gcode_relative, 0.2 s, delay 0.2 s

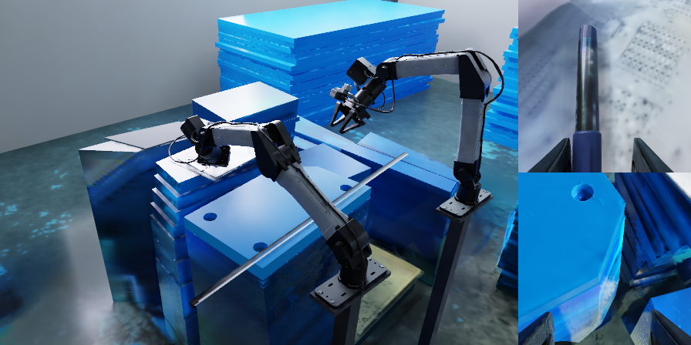R 370 -75 836, 22 69 -68, 95 -32 -2, 58. L 621 223 711, 48 -61 -63, -78 -63 2, 38. Camera -460 954 1401, 67 -56 -49, -64 -77 0

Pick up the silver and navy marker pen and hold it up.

T1 G91 G1 X0.0 Y0.0 Z0.0 A0.0 B0.0 C0.0 S58.8
T2 G91 G1 X0.0 Y0.0 Z0.0 A0.0 B0.0 C0.0 S36.8
